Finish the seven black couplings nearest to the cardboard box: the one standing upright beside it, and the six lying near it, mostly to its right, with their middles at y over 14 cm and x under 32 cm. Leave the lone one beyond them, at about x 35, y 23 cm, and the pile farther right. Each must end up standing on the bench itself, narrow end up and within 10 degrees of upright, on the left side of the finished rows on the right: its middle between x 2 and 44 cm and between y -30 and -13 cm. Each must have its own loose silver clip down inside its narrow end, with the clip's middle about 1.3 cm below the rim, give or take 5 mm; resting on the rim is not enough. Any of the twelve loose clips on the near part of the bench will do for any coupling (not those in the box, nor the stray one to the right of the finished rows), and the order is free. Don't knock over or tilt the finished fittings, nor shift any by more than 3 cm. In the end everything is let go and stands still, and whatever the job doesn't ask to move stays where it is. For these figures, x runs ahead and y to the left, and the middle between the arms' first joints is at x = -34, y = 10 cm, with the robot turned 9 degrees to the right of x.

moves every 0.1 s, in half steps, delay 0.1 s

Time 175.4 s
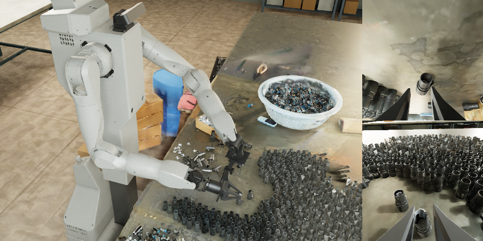C535 R573815560595524481479503402025e418791606 L579820620524591535416501555028e522749697

R492494503 L499528508e504496501
R486486503 L501524509
R472466513 L507508503
R463446518
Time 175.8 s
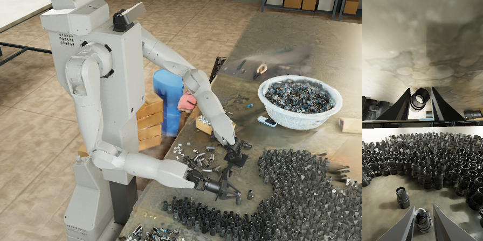C535 R570815561595527482480504402025e416792606 L578827622523591536417499556028e522749698

R469432525494488487500 L497500497499502502495
R485420529488474476500 L497500497499502502495
R493420525482468474500 L499500497500500500494
R493422519480468473500 L499500497500500500494
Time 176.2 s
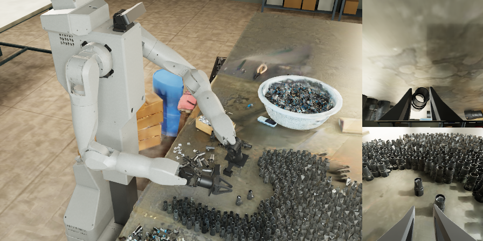C535 R563811568597525492492501400025e406793604 L579826622523591535417500556023e522749698

R493424525480468473500 L499500497500502500494e509488499
R490432533479466475500 L500502500500502500495e511486500
R487442540481466476500 L502496501500500500495
R487444540481466476500 L504496501
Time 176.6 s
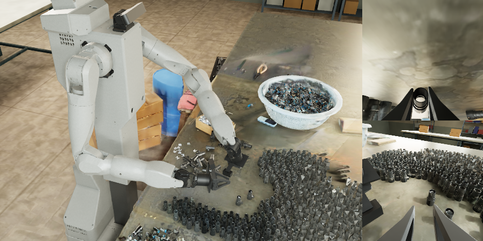C535 R560804574598513513514490402025e401791594 L579826622524591535418500557020e523748698

R485448539479466475500 L499488502500498500495
R486450542479464477500 L499474502502500501507
R487454540479464477500 L500462500
R487454540479466477500 L505454498
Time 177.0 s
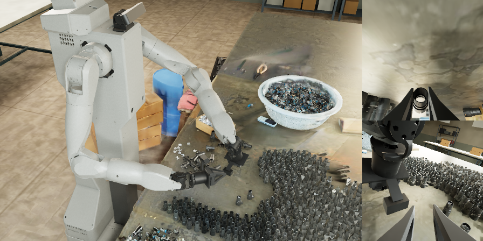C535 R555802584593507535536477410025e398789586 L578824622523591536417499556019e524747699

R488454538479466477500 L504470500
R488454543479466477500 L504490501e515476506
R490456543478466479500 Le513480501
R488458543478464479500
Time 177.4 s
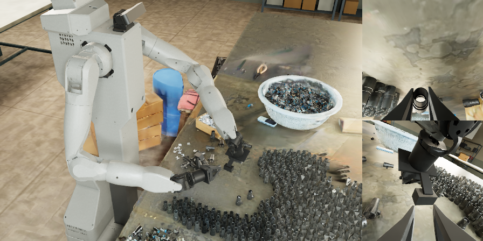C535 R550801593583505555553462424025e397787579 L578819622523591535418499557019e526743700

R488458543476464478500 L507494498
R489460541476466478500
R488460543476466478500
R486460544476464478500
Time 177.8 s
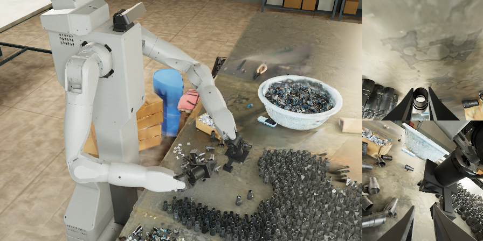C535 R545801602569509572565448445025e400784573 L578819622523591535418499557019e527742700

R486462544475464480500 Le510484502
R488460543475466480500 Le510484502
R487460544475466480500 L502496501
R487458546476464478500
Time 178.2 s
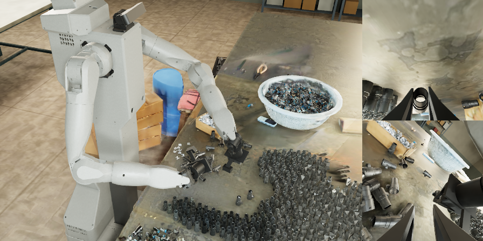C535 R540802610552518584571437469025e403782568 L578819622523591535418499557019e528741700

R487460546475464480500
R487462544475466480500 L497504501
R487462546474466479500
R485464546474466479500
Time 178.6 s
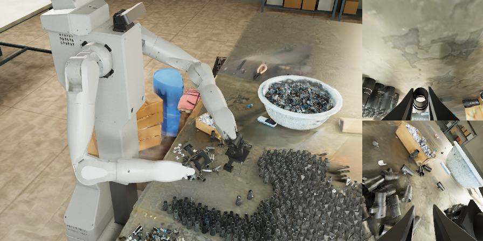C535 R535802619534530589571430496025e408780565 L579819622524591535418499557019e528741700

R484464547474466479500
R487462546475466480500
R487464546473466481500
R487466546473466481500
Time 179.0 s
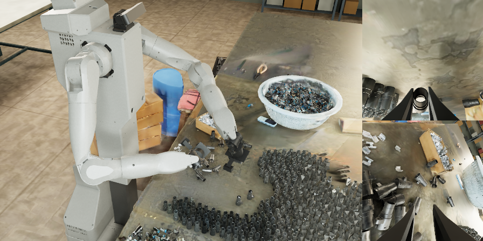C535 R530802628518545588565428524025e413778562 L579819622524591535418499557019e528740700

R487464546474466479500e547478477
R487466546473466481500e550476476
R486466542471466480500
R492464538471468480500
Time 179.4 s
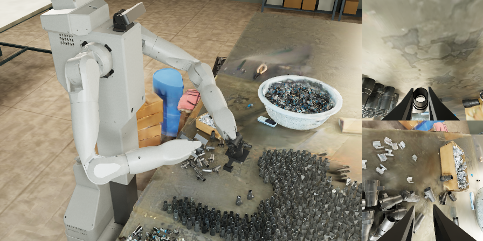C535 R525802637503561579553432550025e420775560 L579819622524591535418499557019e528740700

R489466545473468481500
R487470553473466481500
R487470553474468479500e556478493
R488472549473468481500e561474491
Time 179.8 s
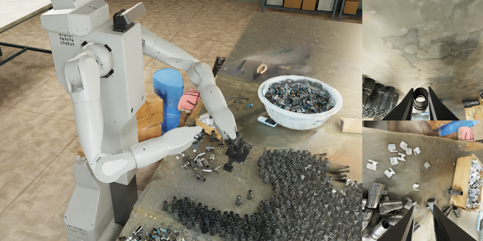C535 R520803644494576564538442572025e427774560 L579819622524591535418499557019e528740700

R490470543471468480500
R497472537471470480500
R492478548473470481500e570468501
R486480554473468481500e578460497
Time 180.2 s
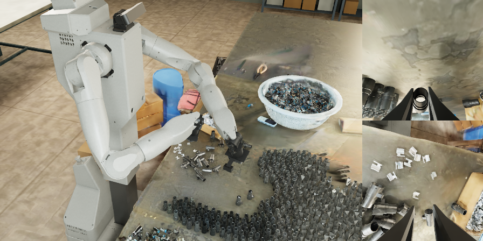C535 R516804651490589545520457588025e437771561 L579819622524591535418499557019e528740700

R494482545469468480500
R503480537470470478500
R498490546474470479500e579462517
R487502551472468483500e584454515
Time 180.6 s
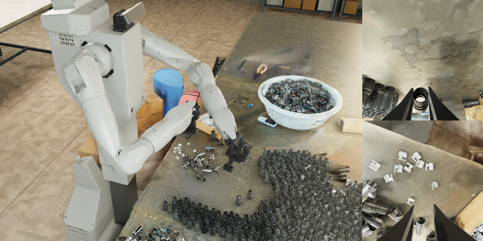C535 R512806659492597523502477597025e448766563 L579819622524591535418499557019e528740700

R491508540468468482500e587452520 Le506492500
R511498532468470477500 Le506492500
R515504534482478485500
R510516531495486492500e547470516
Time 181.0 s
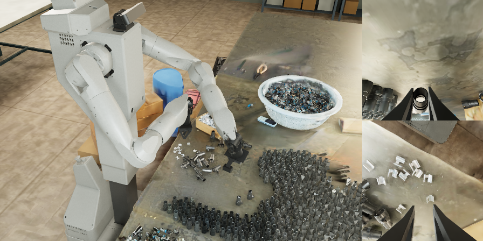C535 R509812666498600502485498599025e460761568 L578819622523591535418499557019e529740700

R501516520500490496500e543462499
R515506501496492494500
R534490500501496492500
R519494505501494496500
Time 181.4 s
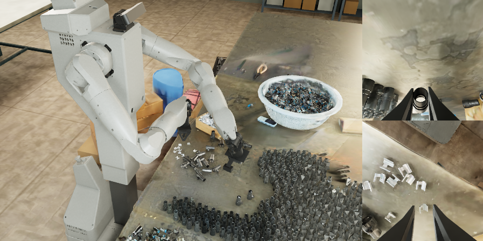C535 R509818668499600499483500599025e465759570 L578819622523591535418499557019e529739700

R506498507501492498500e515486499
R503500508501492498500e515486501
R508498507501492496500
R515486506501494496500
